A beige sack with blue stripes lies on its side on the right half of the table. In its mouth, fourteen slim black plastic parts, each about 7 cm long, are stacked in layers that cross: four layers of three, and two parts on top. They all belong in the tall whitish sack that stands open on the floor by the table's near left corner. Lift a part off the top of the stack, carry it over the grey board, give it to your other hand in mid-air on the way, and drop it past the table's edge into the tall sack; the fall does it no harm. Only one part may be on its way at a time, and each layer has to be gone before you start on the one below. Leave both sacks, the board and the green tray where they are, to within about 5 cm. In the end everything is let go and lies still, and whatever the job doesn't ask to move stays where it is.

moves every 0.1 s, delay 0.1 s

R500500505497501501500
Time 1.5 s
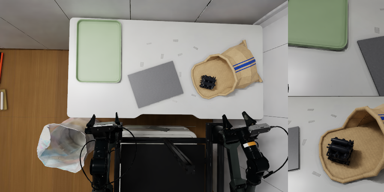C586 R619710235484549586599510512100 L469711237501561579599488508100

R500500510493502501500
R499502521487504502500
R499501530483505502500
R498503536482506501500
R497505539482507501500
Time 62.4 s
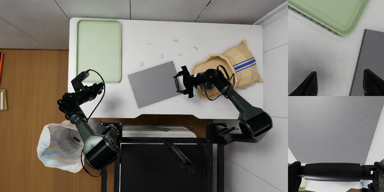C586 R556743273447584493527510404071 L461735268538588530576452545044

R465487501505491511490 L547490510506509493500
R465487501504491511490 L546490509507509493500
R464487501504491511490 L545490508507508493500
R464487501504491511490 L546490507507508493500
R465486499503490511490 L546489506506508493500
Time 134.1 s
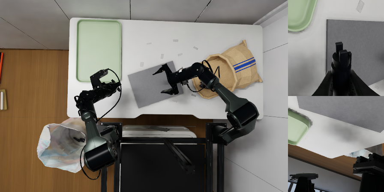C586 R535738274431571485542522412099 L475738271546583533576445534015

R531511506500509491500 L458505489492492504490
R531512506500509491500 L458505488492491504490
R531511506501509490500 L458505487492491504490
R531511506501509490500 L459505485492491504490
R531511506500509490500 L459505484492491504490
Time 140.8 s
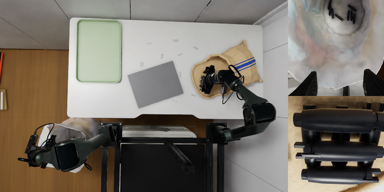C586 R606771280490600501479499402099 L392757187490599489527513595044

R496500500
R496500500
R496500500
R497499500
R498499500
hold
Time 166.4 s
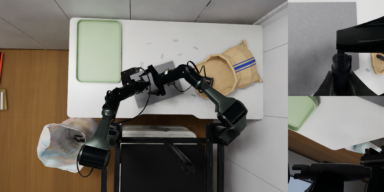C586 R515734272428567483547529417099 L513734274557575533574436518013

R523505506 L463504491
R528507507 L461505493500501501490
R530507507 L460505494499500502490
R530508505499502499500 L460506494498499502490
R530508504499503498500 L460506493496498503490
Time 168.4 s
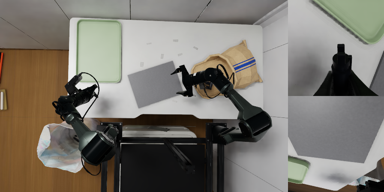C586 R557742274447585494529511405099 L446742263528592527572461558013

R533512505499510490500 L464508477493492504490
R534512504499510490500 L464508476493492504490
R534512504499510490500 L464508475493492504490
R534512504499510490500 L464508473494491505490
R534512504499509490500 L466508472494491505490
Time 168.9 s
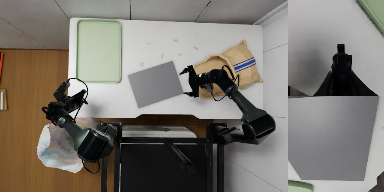C586 R569745274458591497520505402099 L432745253520596520566472570013

R534512504499509490500 L466508471494491505490
R534512504499509490500 L467508470493492505490
R534512503499510490500 L468508468493492505490
R534512502499510490500 L470507466493492505490
R534512502498509490500 L471507465494491506490
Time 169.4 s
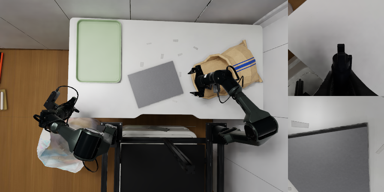C586 R582748275471596499508501400099 L418748240510599513557484581013

R534512503498509490500 L472507465494491506490
R534511503499509490500 L473508464494491506490
R534512501499509490500 L474508463493492505490
R534513501498509490500 L475507462493492505490
R533513501498509490500 L476507461493492505490
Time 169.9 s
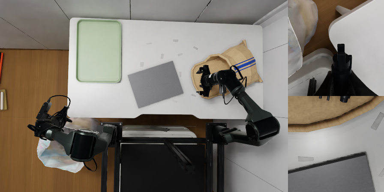C586 R593751276483599500497499400099 L408751226502600505546495588013

R533514501498509490500 L477507460494491506490
R533516500498509490500 L479507459494491506490
R533518499497509490500 L480507459494492505490
R532520500497508491500 L481506459494492505490
R532521499497507492500 L482506459494493505490
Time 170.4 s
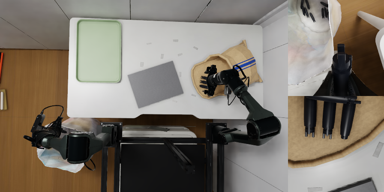C586 R605754277495600499485499401099 L400754210495600496535505594013

R530521499498506493500 L484506459495494504490
R527520499498504494500 L485506462496496503490
R522517498498503496500 L489505471497497502490
R518515498498502497500 L491504475498499502490
R514514498 L492503479
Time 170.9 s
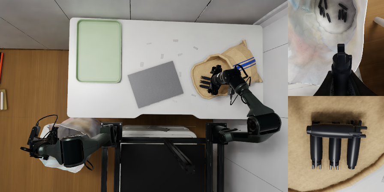C586 R613758277501600499480499402099 L395756197492599491527511596013

R512514497 L493503480
R511513497 L493503483499501501490
R511512496 L494503486
R509510496 L495502490
R508510496 L496502491
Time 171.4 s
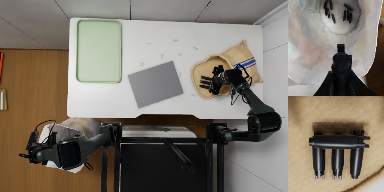C586 R615760278502600499478499402099 L393756191491599490526512596013

R508510497 L496502490
R509511497 L496502490
R509511496 L495502490
R508510496 L496502492
R506509496 L497501495
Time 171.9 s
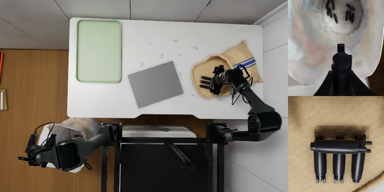C586 R617761278502600499478499403099 L392757188491599490526512596013

R505509496 L498501497
R505509496 L498501498
R505509496 L498501497
R504507497 L498501498
R503504498 L498501498
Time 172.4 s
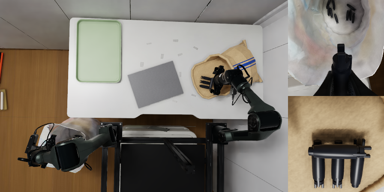C586 R618762277502600498478498402099 L392757187491599490527512596013

R501502499
hold
hold
hold
hold
R500503500 L500500500500499500533
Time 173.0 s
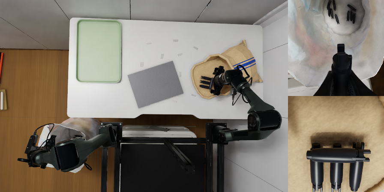C586 R618763277503600497479498402099 L392757187490599490527513595012

R501507500 L500500500500499500533
R501511500 L500500500500500500524
R501512500 L500500500500500500505
R501511500
R501510500
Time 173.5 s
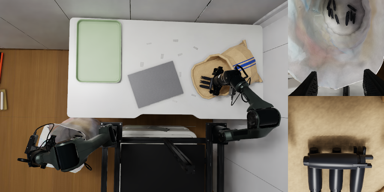C586 R618766277503600497479498402099 L392757187490599490527513595044

R500508500
R500508500
R501508500
R501507500
R500504501
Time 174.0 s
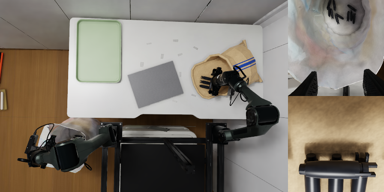C586 R619770276503600497479498402099 L392757187490599490527513595044

hold
hold
hold
hold
R500499501500501500460 L502499508
R500499500500501500460 L504498515
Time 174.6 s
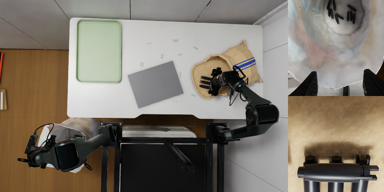C586 R619771276503600497479498402084 L391757187490599490527513595044

R500499500500501500460 L508496527500501499500
R500499501500500500460 L512493536501502499500
R500499500500500500460 L516492541502504497500
R500499500500500500460 L518492542503505496500
R500495500 L521493542504506495500
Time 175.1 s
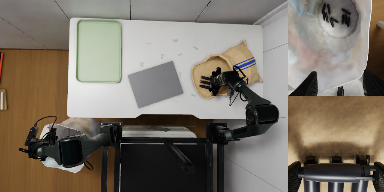C586 R619771276503600497479498402071 L393755200489599492531511594044

R500490500 L522493543505506494500
R499480500 L523493542506507493500
R498471502 L524493542507508493500
R491467502 L526493541507509493500
R485467501501499502490 L527492541506509493500
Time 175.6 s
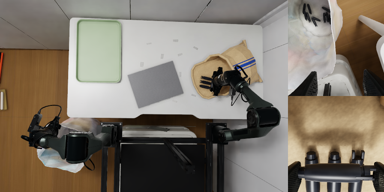C586 R619765276503600496479497402071 L399751217495600500540502592044

R477471500502497504490 L528492540506510492500
R472474499502496506490 L529492539506510492500
R467480499502495508490 L531492538507510493500
R465483499502493509490 L531491537507510493500
R463485499502492511490 L533491536506510493500
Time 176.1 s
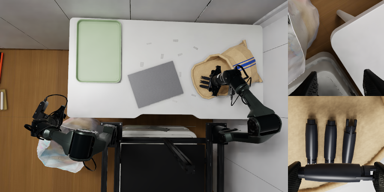C586 R610757276499600498483498401071 L407748231502600509550492586044

R462486499502491511490 L535491535506510493500
R462486499503491512490 L536491533506510493500
R462486498503491512490 L537491531506510492500
R462485499503491512490 L539491530506510492500
R461485500504491512490 L540491529506510493500
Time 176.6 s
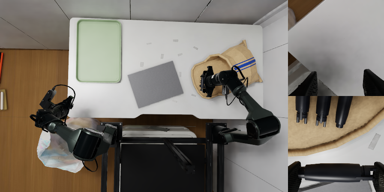C586 R596754275484599498497498400071 L419744247512598517561479577044

R461485501504491512490 L542491527506510493500
R461485501504491512490 L542491526506510493500
R461485501504491513490 L544491524506510492500
R461485501504491513490 L545491522506510492500
R461486501504491513490 L546491520506510493500
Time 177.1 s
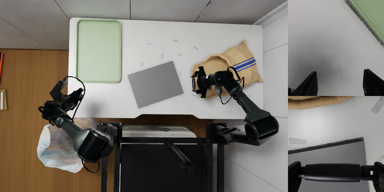C586 R583750274472596498508501400071 L432741257520595523567469567044

R461487501504491512490 L546490518506511493500
R461488501503491512490 L547491516506511493500
R461489501503491512490 L547491515506511493500
R461489501503491512490 L548491513506511493500
R461488500503491512490 L549491511506510493500
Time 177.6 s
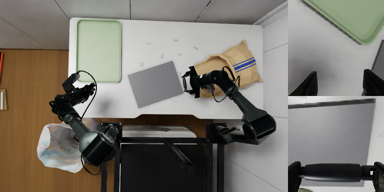C586 R568746273457590496522507403071 L450737266531591529573458553044

R461488500503492512490 L549491509506510493500
R462488500503492512490 L549491508506510493500
R461488500503491512490 L549491506506510493500
R461488500503491512490 L549491505506510493500
R461488499502491513490 L548491504506510493500
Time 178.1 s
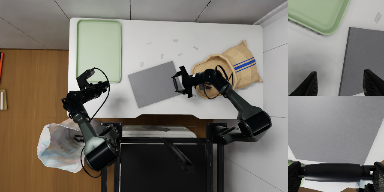C586 R555744273446584494531513406071 L466733270541585532575449541044

R462487498502491513490 L547492503506510494500
R462487497502491512490 L546492502506510494500
R462486496502491512490 L546492501506509495500
R461486496502491512490 L546492499506508495500
R461486496501491512490 L546493498505507496500
